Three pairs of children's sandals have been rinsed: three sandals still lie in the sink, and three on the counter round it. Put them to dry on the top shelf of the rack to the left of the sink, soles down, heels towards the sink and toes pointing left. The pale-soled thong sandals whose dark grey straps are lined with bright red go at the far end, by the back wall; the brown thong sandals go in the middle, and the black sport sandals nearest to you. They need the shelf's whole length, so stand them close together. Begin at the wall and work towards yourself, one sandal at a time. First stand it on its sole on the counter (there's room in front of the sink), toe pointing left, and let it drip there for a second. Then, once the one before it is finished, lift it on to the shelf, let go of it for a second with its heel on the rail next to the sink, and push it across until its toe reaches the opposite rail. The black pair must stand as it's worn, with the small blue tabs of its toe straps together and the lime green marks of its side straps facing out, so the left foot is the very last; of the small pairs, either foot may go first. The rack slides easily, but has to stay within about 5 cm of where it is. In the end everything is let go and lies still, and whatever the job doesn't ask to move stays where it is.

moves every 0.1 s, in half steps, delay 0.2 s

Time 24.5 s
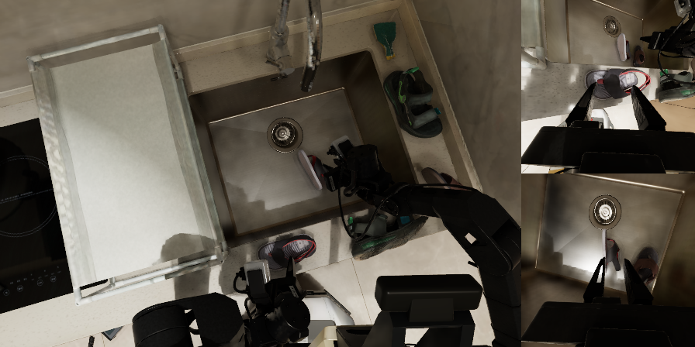C581 R552728290470583547589508544028 L515696231517570569591462516054

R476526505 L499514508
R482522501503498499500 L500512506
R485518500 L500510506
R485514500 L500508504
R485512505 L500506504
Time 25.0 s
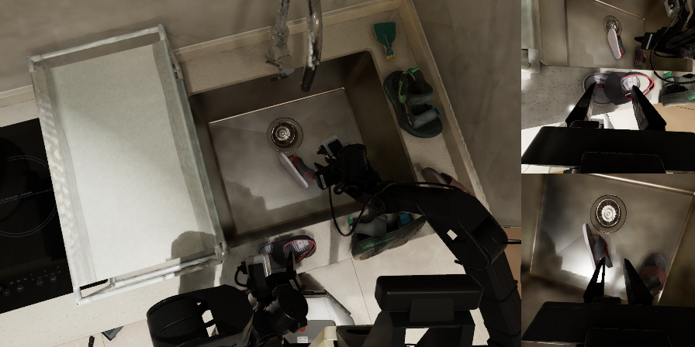C581 R548734292469582548589507546028 L515699233517571569591462516054

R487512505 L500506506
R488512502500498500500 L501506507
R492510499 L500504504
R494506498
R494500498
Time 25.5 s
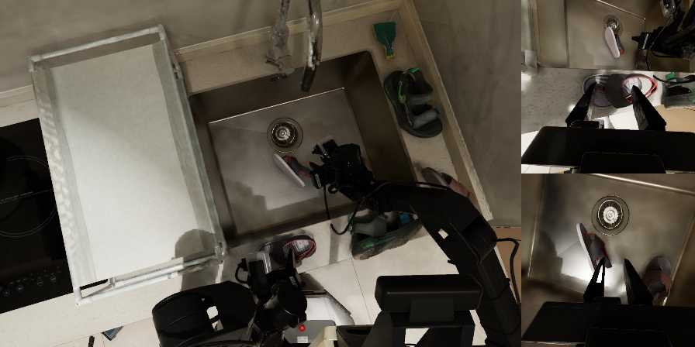C581 R546736293468582548588507546028 L515700234516571569591463516054

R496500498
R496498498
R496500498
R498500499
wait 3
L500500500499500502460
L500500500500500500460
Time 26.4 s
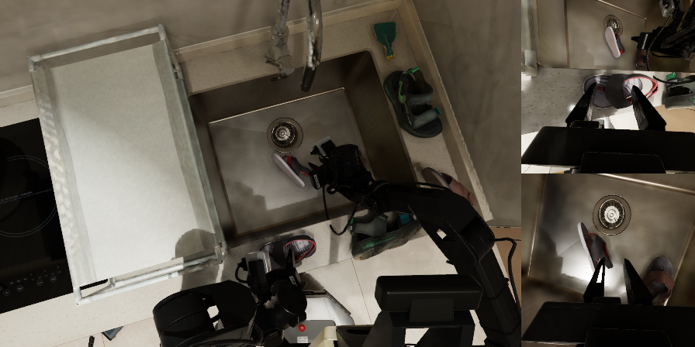C581 R545736293468582548588507547028 L515700235516571569591463517054

L499498502501500498461
L496502498499500502471
L496502498499500502472
L498500499500500500472
L498492499
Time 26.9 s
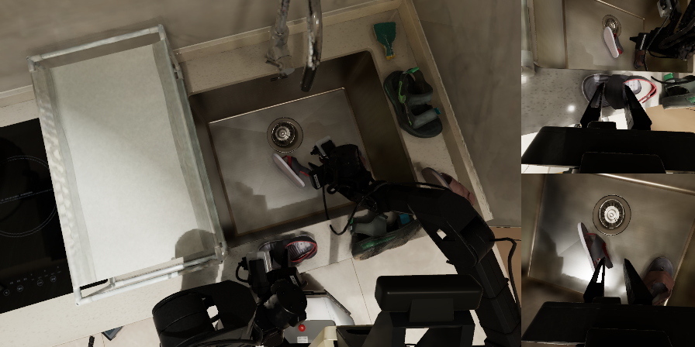C581 R545736293468582548588507547028 L516700235517571569591462516029

L498482499
L498468499
L503454503
L507436525505498493490
L510424545507496492490
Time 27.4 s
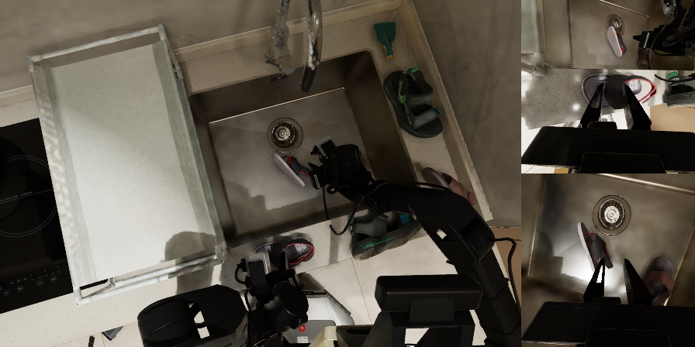C581 R545736293468582548588507547028 L514698234515573567593467516029

L508442538506496490490
L502448542506496490490
L494448552505498493490
L491438565505494493490
L494452545506494492490
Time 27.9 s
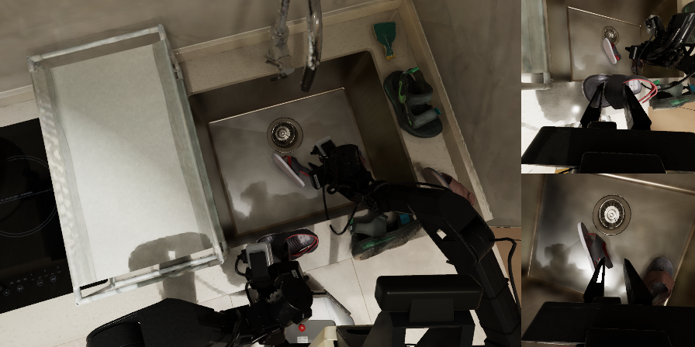C581 R545736293468582548588507547028 L514687240515571569593466514028

L490456546506496492490
L485456552503498493490
L481444568506494492490
L487456547507494492490
L484460545507496494490
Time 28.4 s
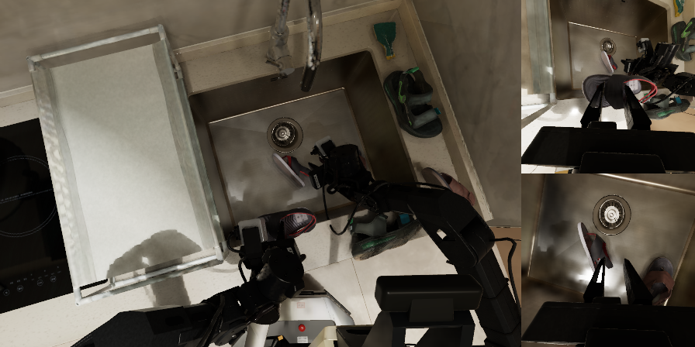C581 R545736293468582548588507547028 L512678252516570570592464515028

L481458553504498495490
L475446567507494492490
L483458547507496492490
L479462546507496494490
L474460552506498496490
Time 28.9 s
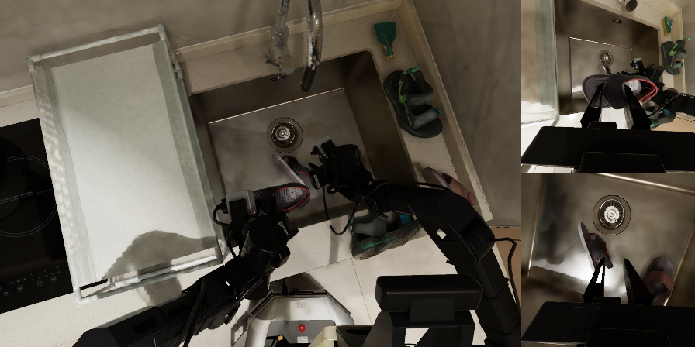C581 R545736293468582548588507547028 L507670264516568572591461516028

L467450564509496495490
L478462543507496494490
L476464542507496494490
L471460551507500494490
L461452564510496496490
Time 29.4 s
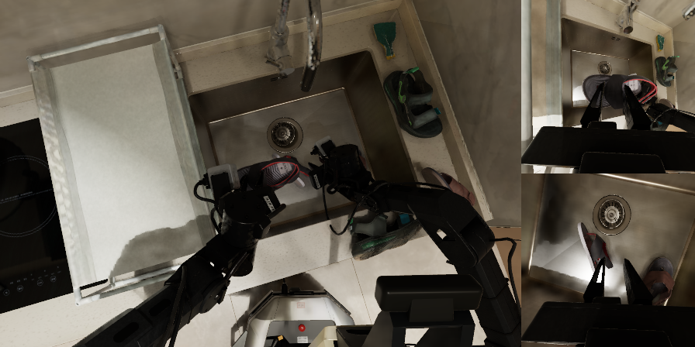C581 R545736293468582548588507547028 L502664274517566573590459515028

L474466543508496497490
L474470541505498498490
L469468550506500496490
L457458562510498496490
L471472540507498499490
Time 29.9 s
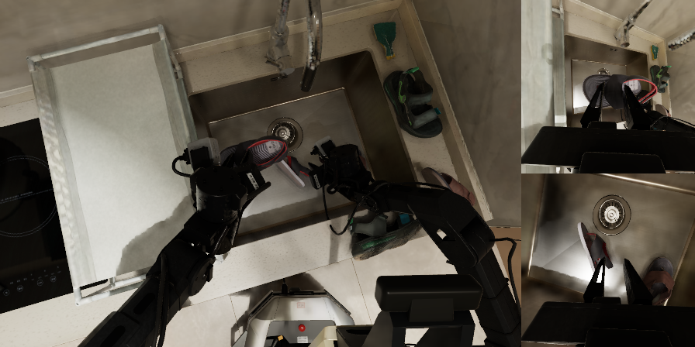C581 R545736293468582548588507547028 L495657284519563575589456514028

L469474539507498499490
L465470548508500497490
L450464559510496497490
L469476539507498499490
R500500496498496499500 L467480538
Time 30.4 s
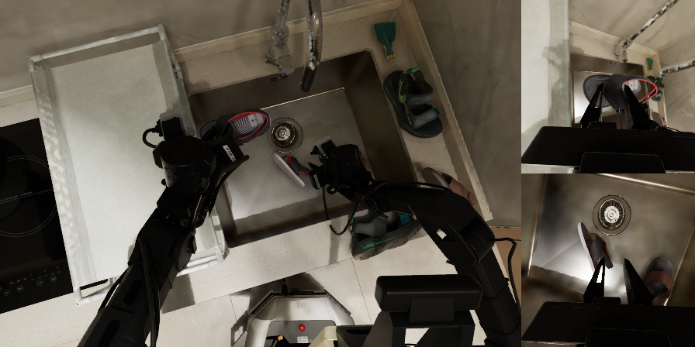C581 R545736293468582548588507547028 L486650295520559578588454512028

R498500488497494497500 L460478546505502498490
R497500486497492497500 L443472559510498497490
R496500490 L463482539507498499490
R494498482496492498500 L463488537506498500490
R494500474493488497500 L457484543506502496490
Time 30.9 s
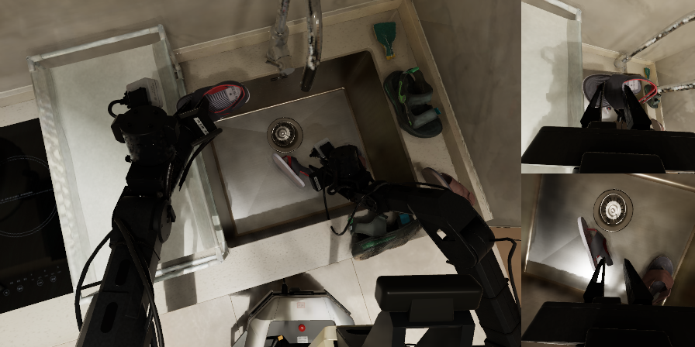C581 R545737292469583546587505550028 L476645305520555581587452511028

R491500468491486496500 L441478554510500497490
R494500478494490498500 L459488537506498500490
R494500478494490498500 L460494535504498500490
R494504472493486495500 L453490541506502496490
R490506466492484494500 L436484551510500497490
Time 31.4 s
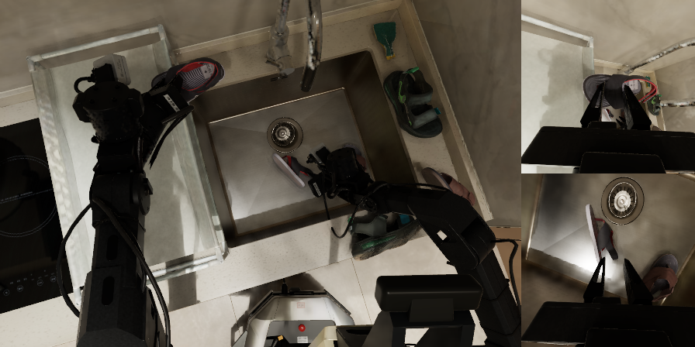C581 R544738287468586539582505557028 L466643313521552582586450509028

R492502477493490497500 L458494535507500499490
R492504482494492498500 L459502533507500499490
R491508485494490498500 L450498538508502497490
R489512478493488497500 L434492546512502498490
R486522481494488498500 L432506545510502496490
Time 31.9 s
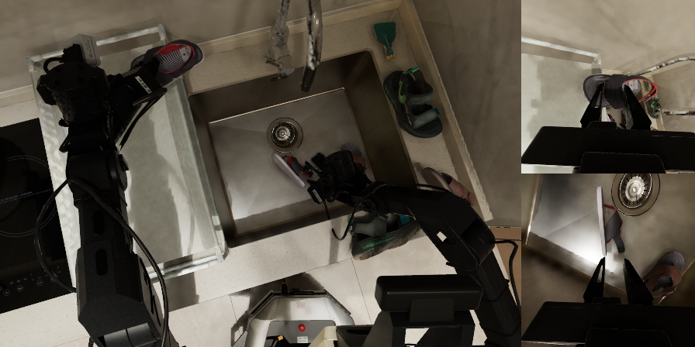C581 R544739282468589531577505564028 L455641321524548585585448505028

R485528485494490498500 L436522541508500497490
R487526488496494498500 L453524530505500498490
R484530496 L473524519
R482530501 L487520512
R484532502 L494514508504502500490
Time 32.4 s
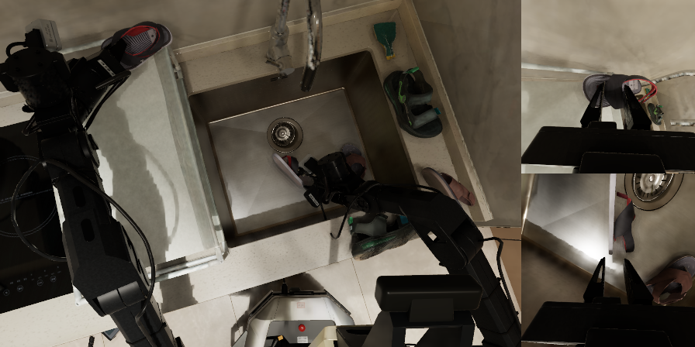C581 R541744279468591525572506569028 L441644329525542587584445502028

R490526498 L498508506
R494522500 L499510502
R495516502 L502508501
R492516503 L504508500
R494516504 L506504500
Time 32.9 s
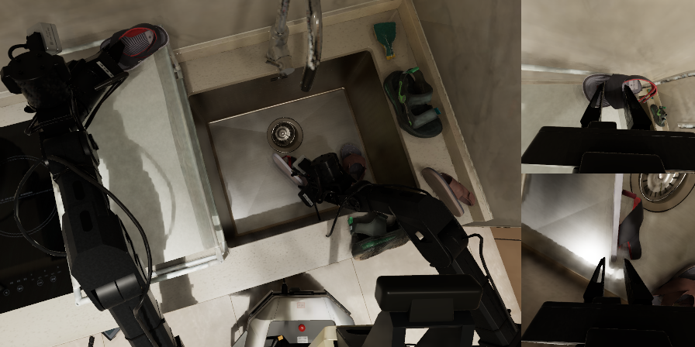C581 R538750280468591525571506570028 L439648331526541588584445501028

R495516502 L506502500
R497516503 L506502500
R499512502 L506498500
R502506501 L508494501
L506494502
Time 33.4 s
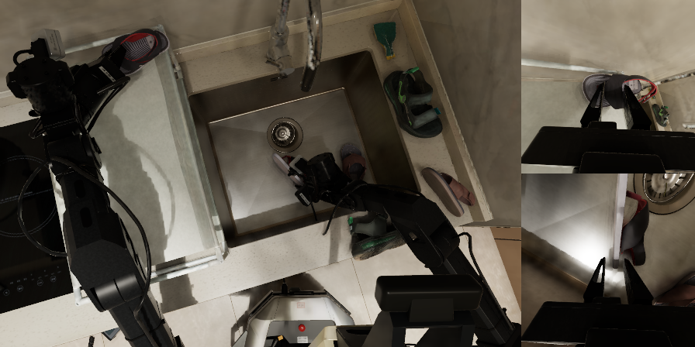C581 R537753280467591525571507570028 L439651331526541588584445501028

L506494502
L506494500
L506494500
L506494502
L506496502
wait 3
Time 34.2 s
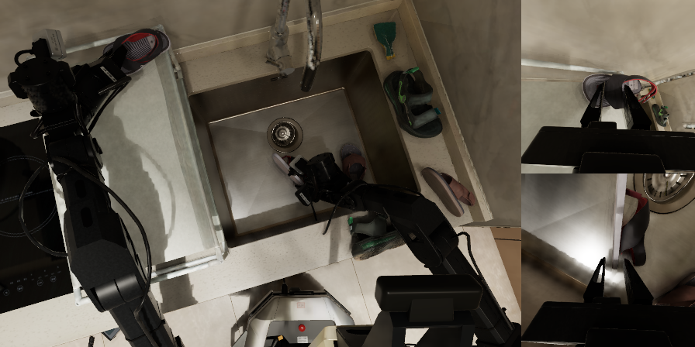C581 R537753280467591525571507570028 L439651331526541588584445501028

hold
R500500500498500499472 L500498500500500500540
R499500502500500500472 L498498499500500500540
R498498504502500501486 L493494486500500500540
R499498502500500500493 L490488472500500500539
R499498502500500500493 L484478459501498503524
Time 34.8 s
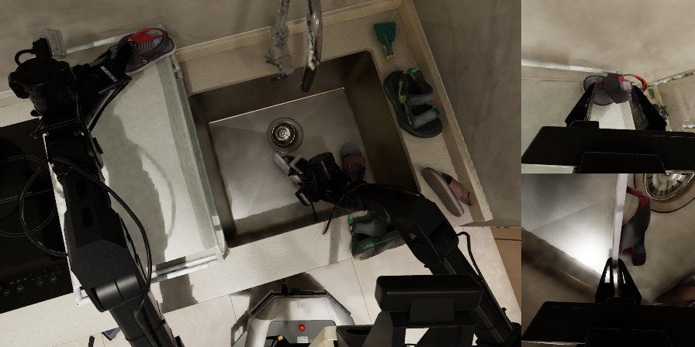C581 R537754280468591524571507570008 L440651331527540588583445500062

R499498502500500500493 L485472453502496505510
L495472465504494512500
R499498502 L506474481506494518500
L515482500509492525500
L523490512509490530500
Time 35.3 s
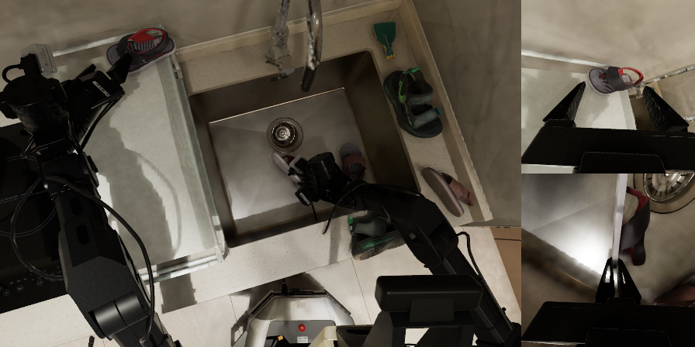C581 R537754280468591524571507570008 L437647323522540589586449502093

R500482500 L532494522508490529500
R500466500 L532496526508492529500
R497438501504498500493 L534500529508492529500
R495420502506494500493 L530502532508490529500
R491434501506494502493 L523504522504496517500
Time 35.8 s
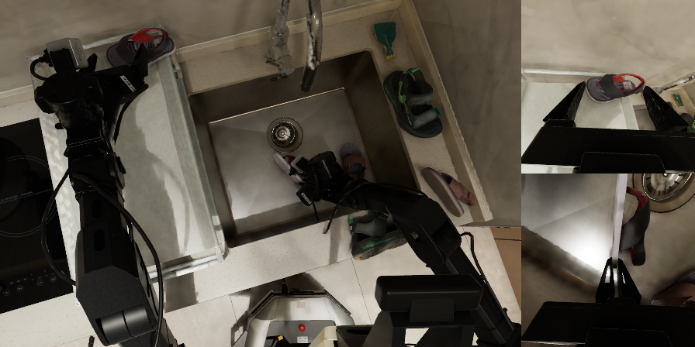C581 R538751280468592524571507570008 L442645327502537593596474508093

R494434500507488499493 L521510522500496515500
R499432491509484495493 L516510524502492522500
R496436488508484497493 L523510522503494519500
R493430491512484498493 L519514523503494519500
R497434490512484496493 L516512524502494520500
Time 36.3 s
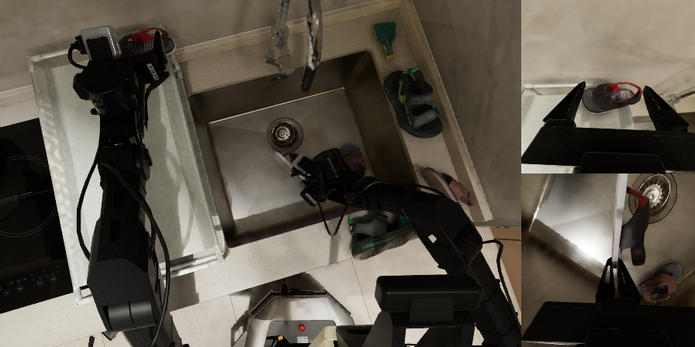C581 R538736280468591525564502577008 L447644333488531594599493515093

R496440488510484497493 L515512521501494518500
R497456492507490499493 L511514515500496511500
R499466493507492499493 L509514515501496509500
R499472487506490496493 L505510513500494511500
R497472486505492498493 L508510512500496511500
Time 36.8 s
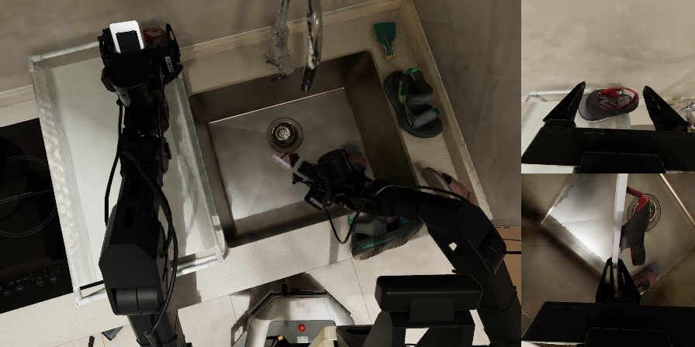C581 R538724278467590528555494583008 L450645337478526594598506521093

R496474490504494500493 L507510509499498508500
R499478493506494500493 L505510509500498506500
R499480493506494500493 L503508508500498506500
R497480490505494498493 L503508508500498506500
R497478492505494498493 L503508508499496508500
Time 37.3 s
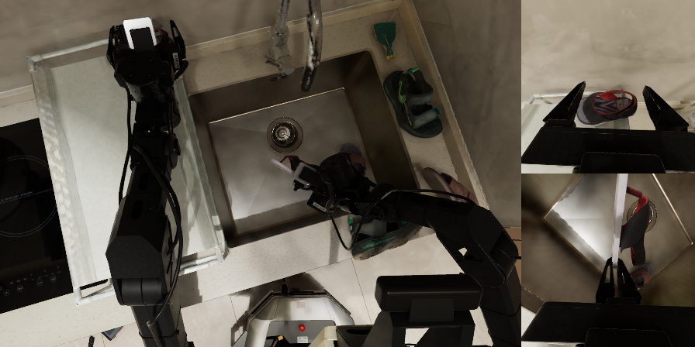C581 R538720276467589530550490586007 L451645339474523594596513524093

R496484494 L501508507500498506500
R497490497 L502508505
R497496497 L499508502
R497496497 L500504500
R497496497 L500504500
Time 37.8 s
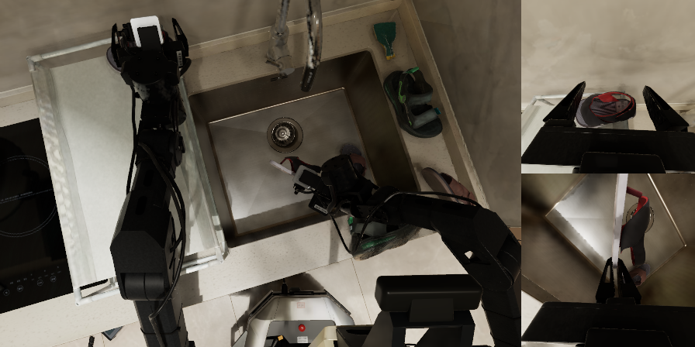C581 R538717275467589531547487587007 L452646340471522593595517526093

R497496497 L500504500
R497496497
hold
hold
hold
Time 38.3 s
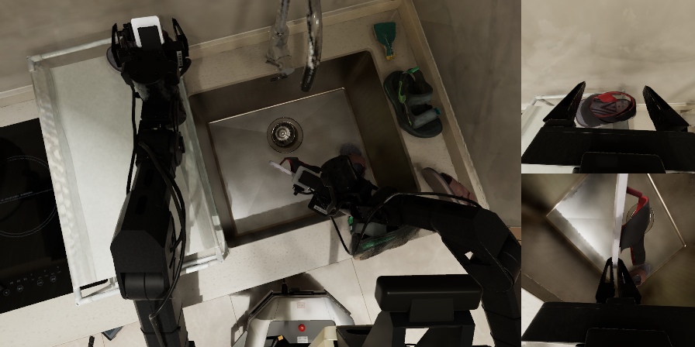C581 R538717275467589531547487587007 L452646340471522593595517526093

hold
R500476500
R499454502
R499434493504494500493
R499426487511488500493 L500498500
R504434465515478495493
R506446448519472491493 L500498500
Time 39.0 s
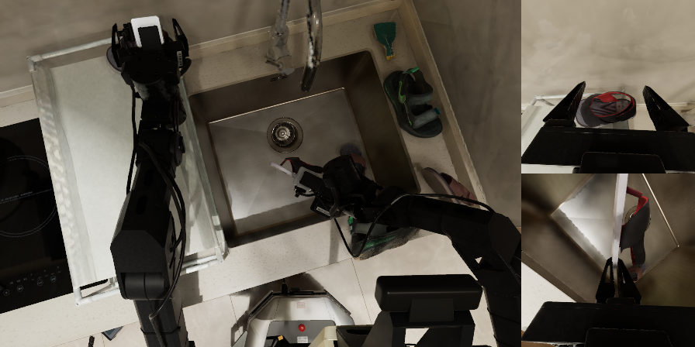C581 R538709273467589532544485589007 L452646340471522593595517525093

R507456440519470491493
R508460438518470492493
R511464442520470493493 L495508496
R511468442520470493493 L491518490
R512474440520470493493 L484524487
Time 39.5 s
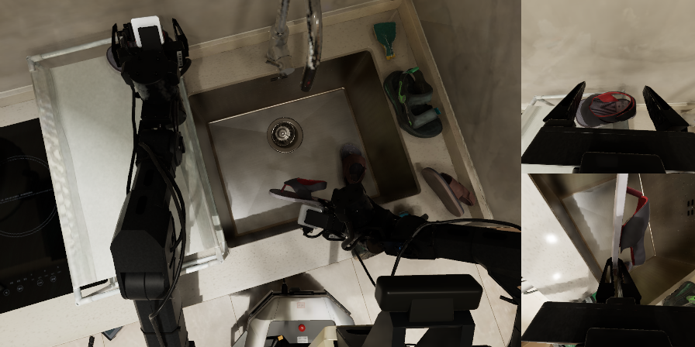C581 R540697261466586538518466592007 L452646340471522593595517526093

R512478438520470493493 L477522486
R513488441520472493493 L463508491
R512494444519474495493 L454498496
R507500466510484497493 L464494498
R504512480505492498493 L464498498
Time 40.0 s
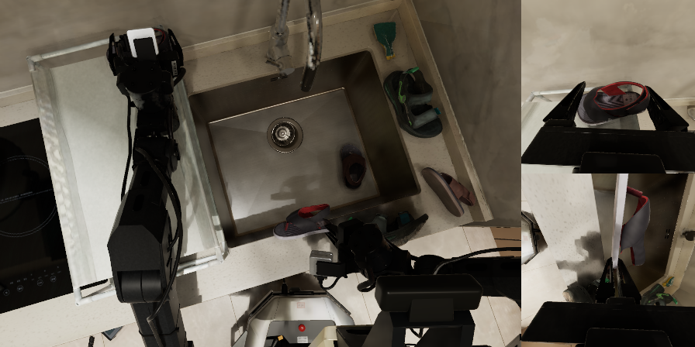C581 R542692247460581544490449585008 L448651339472523593595518524093

R500518489504494500493 L464500498
R502526484503494497493 L460498497
R503520488 L475498498
R500520494 L479500498
R498518499 L479504498
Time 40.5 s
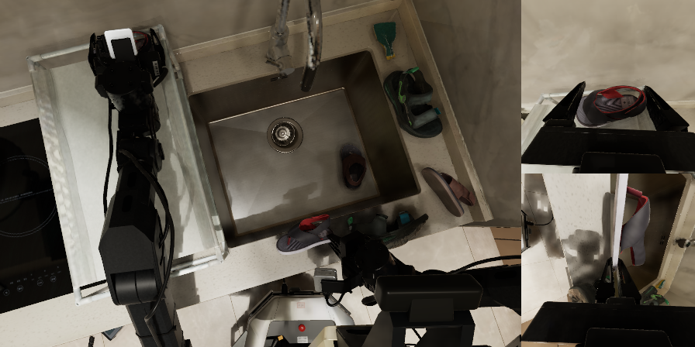C581 R544695242458579545483444581008 L440650338472522593595518525094

R499520502 L476504496
R502522501 L477506497
R502524501 L479504498
R502522501 L479506498
R502518501 L482506497
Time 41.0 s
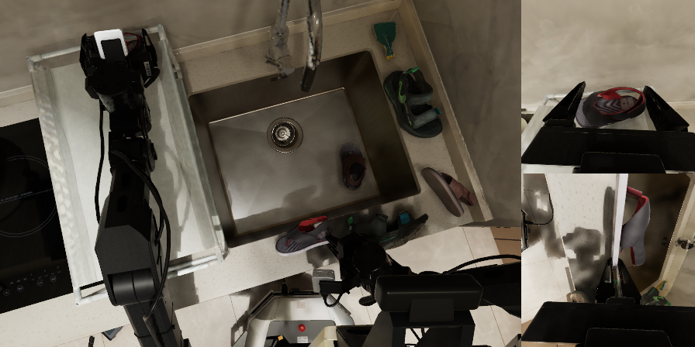C581 R543698242458578546482444581008 L437650338472522594595518525094

R500512500 L488504497
R500508500 L492504499
R501506503 L494504498
R501504503 L494504498
R501504503 L494504498
